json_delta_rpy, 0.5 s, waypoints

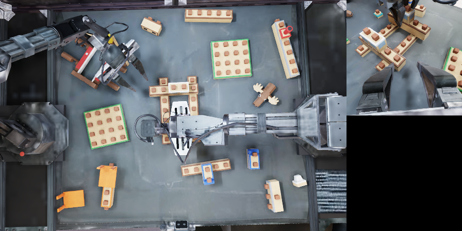R 1 -9 48, -2 1 -100, -100 0 2, 31. L 145 121 87, -65 -60 -48, -69 73 2, 43. Camera -8 15 856, 7 1 -100, -3 -100 -1

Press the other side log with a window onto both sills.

{"right": {"position": {"x": 0.0, "y": 0.0, "z": -8.0}, "rotation": {"roll": -0.6, "pitch": -0.5, "yaw": -0.2}, "grip": 0.00}, "left": {"position": {"x": -0.5, "y": -1.2, "z": 0.8}, "rotation": {"roll": 0.3, "pitch": -0.1, "yaw": 0.2}, "grip": 0.68}}
